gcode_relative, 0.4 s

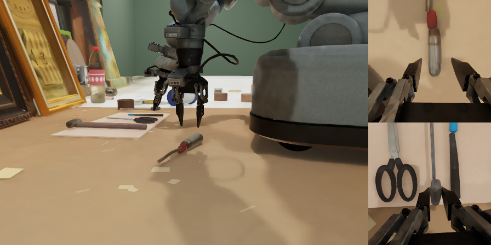R 437 -104 47, 30 5 -95, 15 -99 0, 19. L 189 244 66, 0 -1 -100, 99 -17 0, 48. Camera -32 979 215, 30 -93 -19, -95 -31 0

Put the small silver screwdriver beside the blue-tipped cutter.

T1 G91 G1 X0.7 Y0.6 Z-10.5 A0.0 B0.0 C0.0 S0.0
T2 G91 G1 X-1.2 Y-0.1 Z0.2 A-0.1 B0.1 C0.2 S48.3
